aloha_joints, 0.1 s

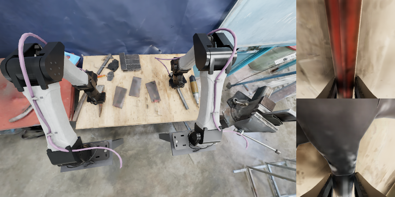R joints -2 148 72 -19 16 -13, 340 -296 20, -9 -28 -96, 23 -94 25, 23. L joints 0 144 58 -12 -1 6, 280 247 15, -13 2 -99, -9 -100 -1, 19. Camera 55 -1 754, 29 -9 -95, -12 -99 6
[0.008, 2.517, 1.018, -0.203, -0.024, 0.104, 0.21, -0.028, 2.591, 1.265, -0.334, 0.281, -0.233, 0.26]

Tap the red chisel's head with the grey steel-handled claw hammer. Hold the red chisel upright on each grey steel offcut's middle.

[0.008, 2.517, 1.018, -0.203, -0.024, 0.104, 0.00, -0.021, 2.587, 1.276, -0.360, 0.273, -0.234, 0.00]
